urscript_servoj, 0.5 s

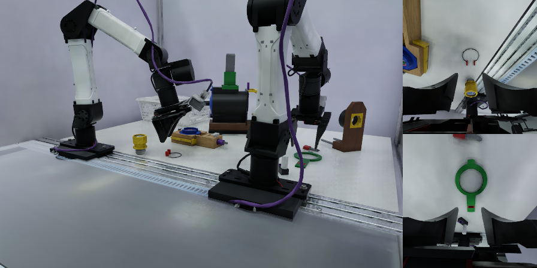R joints -9 86 52 -41 -3 -9, 268 -339 59, 27 0 -96, 1 -100 0, 61. L joints -67 88 55 -43 0 2, 109 50 66, 10 -24 -97, -93 -37 0, 65. Camera -598 -497 284, 83 50 -23, 51 -86 0
servoj([-0.1506, 1.4961, 0.9129, -0.7175, -0.0510, -0.1490]) # right
rq_move(74) # right
servoj([-1.1738, 1.5345, 0.9663, -0.7419, 0.0052, 0.0301]) # left
rq_move(62) # left

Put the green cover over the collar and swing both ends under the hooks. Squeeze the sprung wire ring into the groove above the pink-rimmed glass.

servoj([-0.1589, 1.5498, 0.8649, -0.6232, -0.0498, -0.1486]) # right
rq_move(71) # right
servoj([-1.1779, 1.5854, 0.9156, -0.6383, 0.0048, 0.0274]) # left
rq_move(64) # left
